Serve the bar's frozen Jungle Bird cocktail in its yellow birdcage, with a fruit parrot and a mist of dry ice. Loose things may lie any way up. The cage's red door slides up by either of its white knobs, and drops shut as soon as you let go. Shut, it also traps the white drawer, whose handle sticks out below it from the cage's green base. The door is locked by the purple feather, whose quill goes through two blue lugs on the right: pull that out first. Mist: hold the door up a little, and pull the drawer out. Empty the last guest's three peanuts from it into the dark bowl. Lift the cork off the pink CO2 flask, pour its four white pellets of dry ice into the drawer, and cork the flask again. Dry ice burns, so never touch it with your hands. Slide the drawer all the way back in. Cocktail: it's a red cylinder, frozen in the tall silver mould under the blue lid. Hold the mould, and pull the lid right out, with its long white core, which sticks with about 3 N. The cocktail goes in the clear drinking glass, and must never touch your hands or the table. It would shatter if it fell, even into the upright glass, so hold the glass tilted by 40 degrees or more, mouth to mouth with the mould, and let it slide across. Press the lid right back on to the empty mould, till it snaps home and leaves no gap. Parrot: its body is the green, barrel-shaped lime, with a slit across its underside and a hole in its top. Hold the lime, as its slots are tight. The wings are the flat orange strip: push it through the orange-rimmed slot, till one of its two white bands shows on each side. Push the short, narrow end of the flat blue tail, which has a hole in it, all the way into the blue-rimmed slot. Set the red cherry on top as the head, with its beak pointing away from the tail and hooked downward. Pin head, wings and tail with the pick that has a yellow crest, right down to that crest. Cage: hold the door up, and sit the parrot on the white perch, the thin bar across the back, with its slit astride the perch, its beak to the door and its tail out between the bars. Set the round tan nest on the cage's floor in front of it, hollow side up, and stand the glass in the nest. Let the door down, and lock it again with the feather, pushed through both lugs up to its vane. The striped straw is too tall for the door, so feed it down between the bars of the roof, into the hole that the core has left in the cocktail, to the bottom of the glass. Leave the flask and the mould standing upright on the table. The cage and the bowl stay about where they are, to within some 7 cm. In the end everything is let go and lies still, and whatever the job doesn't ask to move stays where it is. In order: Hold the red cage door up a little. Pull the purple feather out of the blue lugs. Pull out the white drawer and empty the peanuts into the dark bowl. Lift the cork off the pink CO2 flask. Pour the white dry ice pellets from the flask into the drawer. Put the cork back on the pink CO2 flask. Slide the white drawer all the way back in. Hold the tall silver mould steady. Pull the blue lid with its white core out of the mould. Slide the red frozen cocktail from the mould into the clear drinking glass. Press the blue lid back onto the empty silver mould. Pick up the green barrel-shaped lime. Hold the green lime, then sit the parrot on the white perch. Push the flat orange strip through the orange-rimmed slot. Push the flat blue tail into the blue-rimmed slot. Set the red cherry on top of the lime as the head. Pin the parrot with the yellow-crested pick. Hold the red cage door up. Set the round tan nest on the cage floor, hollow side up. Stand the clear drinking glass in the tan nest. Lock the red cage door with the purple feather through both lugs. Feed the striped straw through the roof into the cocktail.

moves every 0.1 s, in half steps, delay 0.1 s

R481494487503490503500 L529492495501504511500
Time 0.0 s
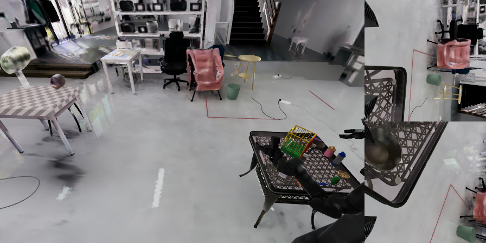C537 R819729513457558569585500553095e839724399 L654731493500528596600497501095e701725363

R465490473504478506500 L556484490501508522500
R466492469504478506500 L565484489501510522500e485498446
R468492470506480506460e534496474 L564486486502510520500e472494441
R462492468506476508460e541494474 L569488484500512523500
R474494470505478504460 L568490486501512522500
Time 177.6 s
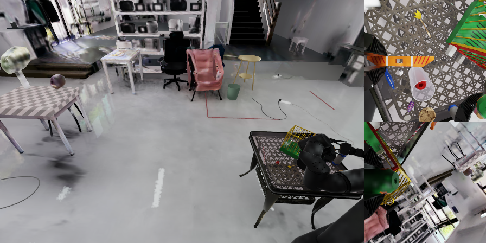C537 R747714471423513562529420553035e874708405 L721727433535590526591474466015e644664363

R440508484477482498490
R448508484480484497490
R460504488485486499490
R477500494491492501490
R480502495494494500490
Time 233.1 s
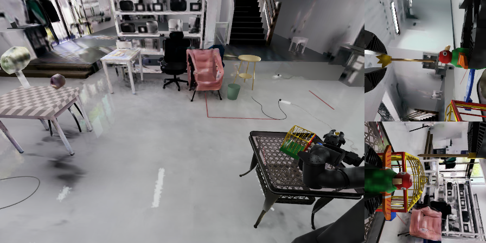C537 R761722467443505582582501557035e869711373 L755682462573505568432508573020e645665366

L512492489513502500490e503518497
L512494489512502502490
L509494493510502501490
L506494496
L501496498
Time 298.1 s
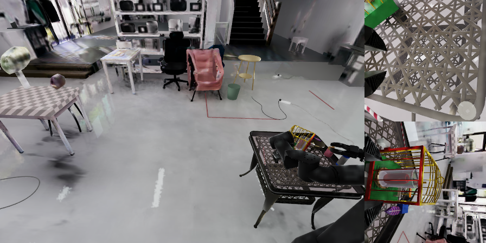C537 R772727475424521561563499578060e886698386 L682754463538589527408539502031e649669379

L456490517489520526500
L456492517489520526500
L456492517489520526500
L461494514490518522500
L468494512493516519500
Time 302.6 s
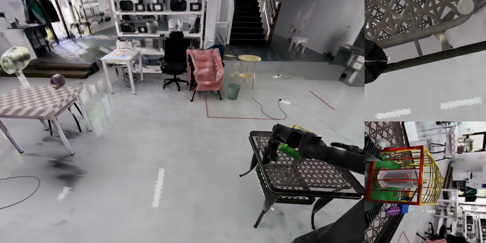C537 R772727475424521561563499578060e886698386 L661767468499600501405499530000e663662408

L504504495
L504504495
L504504495
L504504495
L504504495
L504504495
L501504496
L501504496
L501504496
L501504496
L501502496
L501502496
L501502496
L501502496
L501502496
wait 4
L501490498
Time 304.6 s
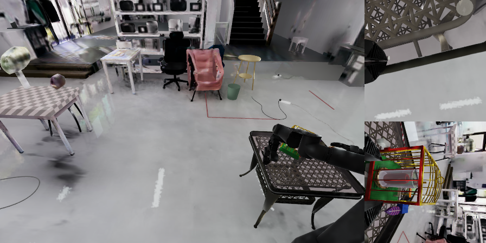C537 R772727475424521561563499578060e886698386 L661767468500600501405499530000e663662408

L501478498
L499472502502500501519
L497468509504500501519
L500470506502500501516
L501470509504500501506
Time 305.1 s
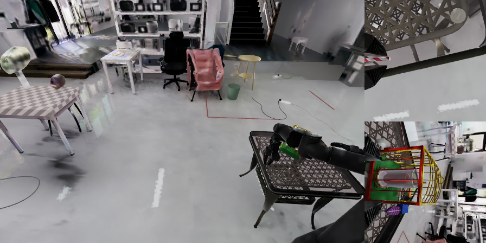C537 R772727475424521561563499578060e886698386 L663764466501600499405501531018e662660406

L497478509
L494486511
L494490511
L494490511
L494490511
L494490511
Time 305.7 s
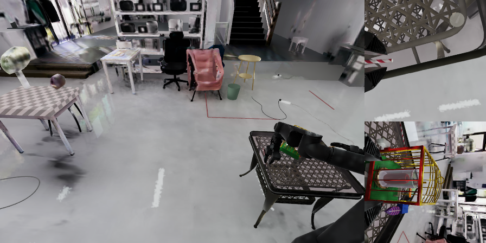C537 R772727475424521561563499578060e886698386 L663762466501600500405501531019e661659406

L495494507
L497496503
L497498501
hold
hold
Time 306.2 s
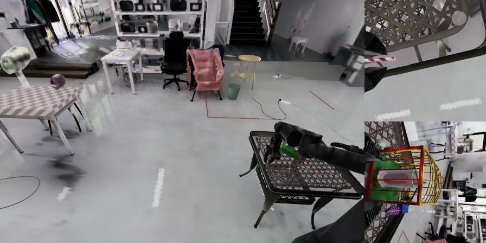C537 R772727475424521561563499578060e886698386 L662761466500600501405500531019e661659406

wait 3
L501510498500494500500
L504518495500490500500
L503520492498492499500
L502518494
L501518496
L503518497500498500500
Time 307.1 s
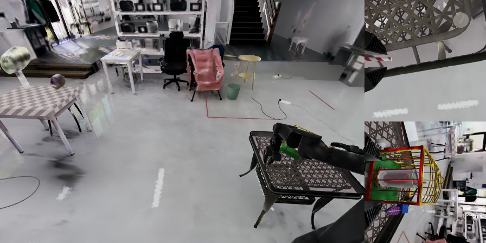C537 R772727475424521561563499578060e886698386 L662764466500600501403500526019e661661406

L503518499
L503518499
L503516499
L501510498498500499482e504496506
L503506499498500499482e504494506
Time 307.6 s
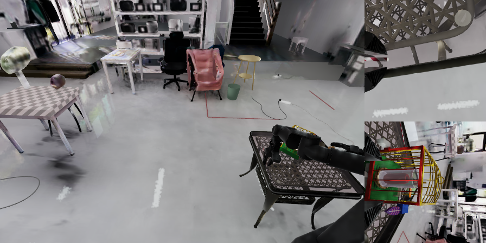C537 R772727475424521561563499578060e886698386 L663768465500600500403500525012e662662406

L499500502500500500489
hold
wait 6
L500500500500500500514
L500500500500500500507
hold
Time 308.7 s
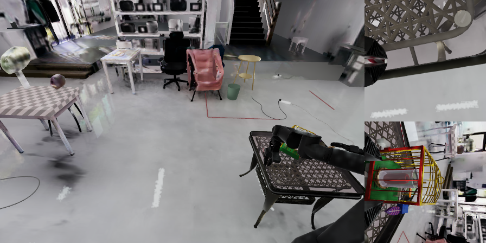C537 R772727475424521561563499578060e886698386 L663768466500600500403500525010e662662407

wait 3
L500502500
L500504500
L500504500
hold
L501504498499500502489
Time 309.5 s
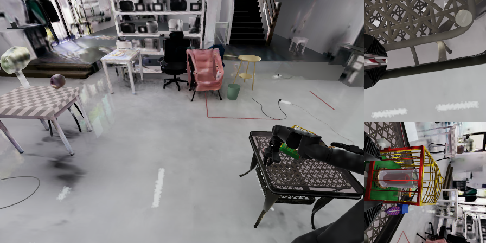C537 R772727475424521561563499578060e886698386 L663768466500600500403500525012e662662407

L501504498499500502489
L501504496500500500494
L501502496
L501502496
L501504496
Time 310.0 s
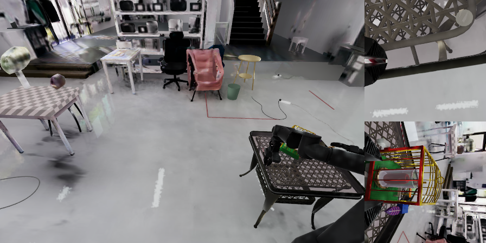C537 R772727475424521561563499578060e886698386 L663768466500600501403500524005e662662407

L501504498
L501502498
L501502496
L501504496
L501504498
L501502498
L499502496
L499504496
L501504498
hold
L501502498
L501502496
L501504496
L501480498
L503456499
L510440508502490494496
L519438511504482489496
L525440515507474486496
L528440516508470482496
